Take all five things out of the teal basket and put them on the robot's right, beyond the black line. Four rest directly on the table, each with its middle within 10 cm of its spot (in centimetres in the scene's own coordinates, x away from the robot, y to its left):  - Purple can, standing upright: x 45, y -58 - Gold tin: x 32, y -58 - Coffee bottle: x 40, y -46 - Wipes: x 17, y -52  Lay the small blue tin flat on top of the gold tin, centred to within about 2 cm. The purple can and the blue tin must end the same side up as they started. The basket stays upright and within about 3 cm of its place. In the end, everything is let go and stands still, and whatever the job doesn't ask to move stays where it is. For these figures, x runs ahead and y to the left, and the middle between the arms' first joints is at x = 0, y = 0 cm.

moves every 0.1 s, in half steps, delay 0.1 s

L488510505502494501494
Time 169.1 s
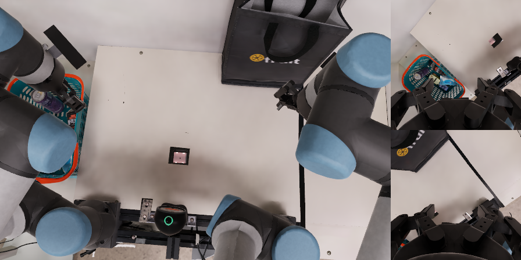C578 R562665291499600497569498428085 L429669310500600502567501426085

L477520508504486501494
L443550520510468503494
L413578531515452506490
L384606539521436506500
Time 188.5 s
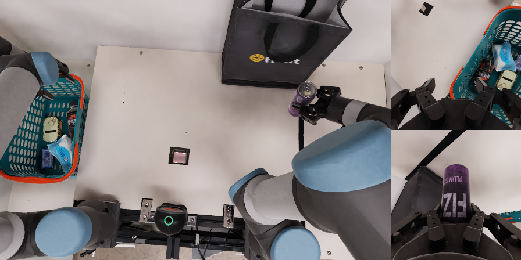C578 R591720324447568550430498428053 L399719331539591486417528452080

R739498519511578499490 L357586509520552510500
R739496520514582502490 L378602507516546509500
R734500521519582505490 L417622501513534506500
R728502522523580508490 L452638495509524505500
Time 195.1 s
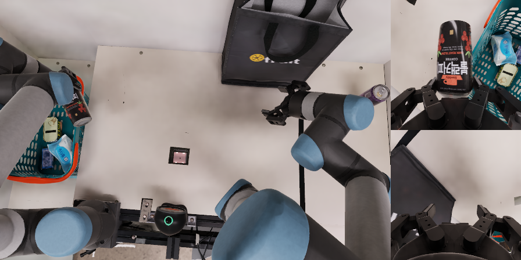C578 R560716321458583536443506418082 L407724330529595495416523451065

R275506496493462502500 L710518488504424499490
R275506496493464502500 L711526486502424499490
R276508494495466503500 L709530485503424497490
R280508493495468503500 L703532484503426495490
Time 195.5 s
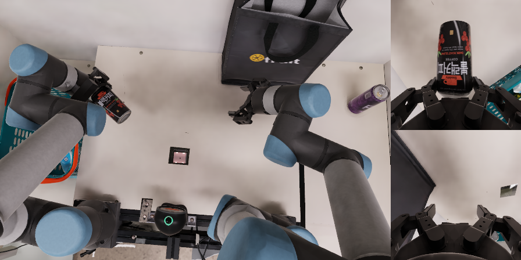C578 R533716320452584526457503410082 L432727329529596505435523427065

R284508494497470503500 L697534482504428493490
R307508494497474503500 L673532482505436491490
R329506496497476503500 L651530485505444491490
R369506496497482503500 L615522487504458493490
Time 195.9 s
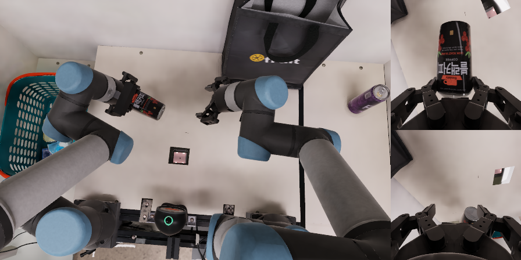C578 R507717319448583518469501405082 L456731327528595515460525412065

R402504496499486502500 L586518490503468495490
R438504500499492502500 L553510494501480496490
R463502500 L530506496501488498490
R479502501 L515502498501494498490
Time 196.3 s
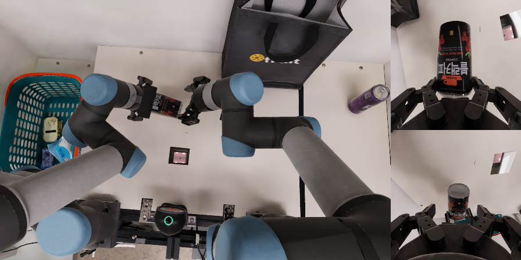C578 R494717319446583514475500403082 L468733326528594520474527407065

R489502501 L506502500
R495502503
R497500503
hold
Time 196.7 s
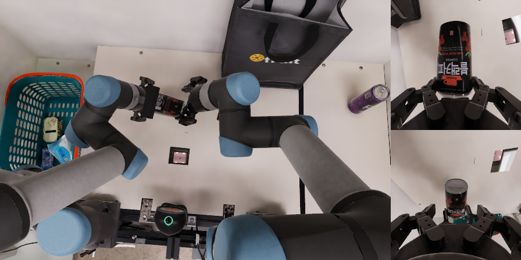C578 R493718319446583514475500403082 L469734326528594521476528407065

hold
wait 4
R492514500
R482526504
R465552507
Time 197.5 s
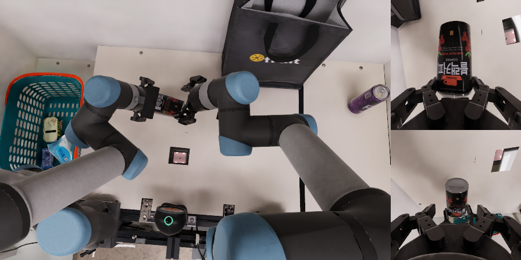C578 R492718319446583514475500403082 L469734326528594521476528407065

R451574514500502500500
R444584516
R442588516
R451576514
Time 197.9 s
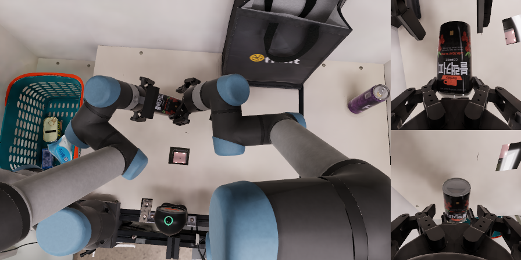C578 R487725321446583514475500403082 L469734326528594521476528407065

R460562510
R473542507
R484526504
R493512502502502501460
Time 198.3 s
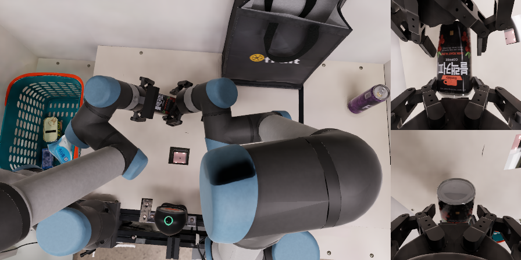C578 R482733322446583514475500403082 L469734326528594521476528407065

R498506501502502501460
R500502500500502500460
hold
R501502498500500500460
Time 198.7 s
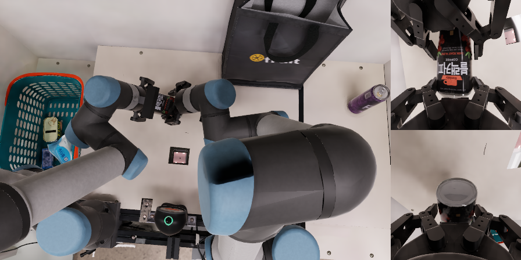C578 R481734322445582515474500403068 L469734326528594521476528407065

R501500498500500500460
R501500498500500500460
R501500498500500500460 L501498498500500500520
L501498498500500500520
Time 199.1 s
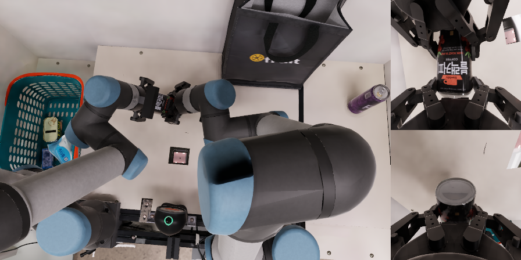C578 R481734322445582515474501404061 L469734326528594521476528407065

L500498500500500500520
L502498501500500500520
R517500498 L494484498500500500520
R532498496499502498490 L485470496500500500506
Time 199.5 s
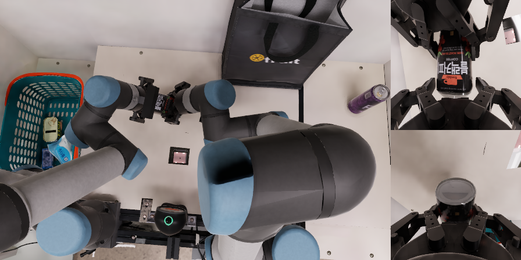C578 R481734322445582515474501404061 L469734326528594521476528407082

R576494493499506498490 L462440488498496499500
R615488489497510497490 L441412482498492499500
R655484486497514495490 L416414475488474497500
R681482482497516495490 L397424468483456495500
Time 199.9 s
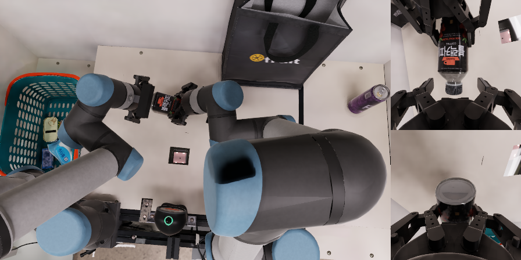C578 R489734321447583516472500404061 L465727324528594521478527406085

R698480480497518495490 L380452462473430493500
R704480480499518498490 L369478457465410491500
R708480479499518498490 L359498454461396492500
R711480478499518498490 L354510451456386492500
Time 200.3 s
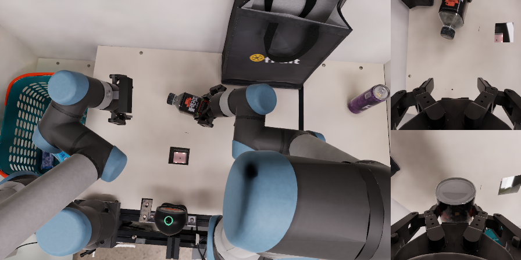C578 R512732319450585518465499406061 L452720320525595518503518402085

R711478478499518498490 L352516448456382494500
R711478476499520498490 L351518446456380494500
R713480476497522495490 L352520444457378497500
R713480476497526495490 L350520441459378497500
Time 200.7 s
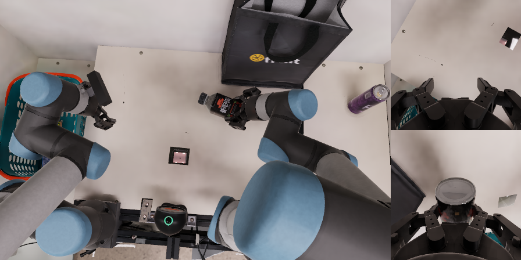C578 R537730317452585521458499409061 L434721315521597512549500413085

R713482476497532495490 L351522439463376500500
R715482477498538493490 L351522437462376502500
R717482477498548493490 L350522433464376505500
R717484477498556493490 L350522433465376507500
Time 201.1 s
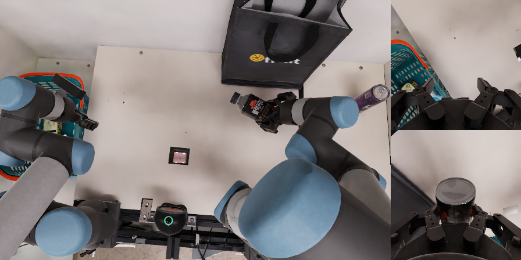C578 R563729314457587526446498416061 L417723308517598506585489449085

R717486477500570494490 L351520431466376510500
R717488477502580494490 L351518431468376510500
R710490480507592498490 L353520432470378513500
R704494480510598501490 L355524432472380513500
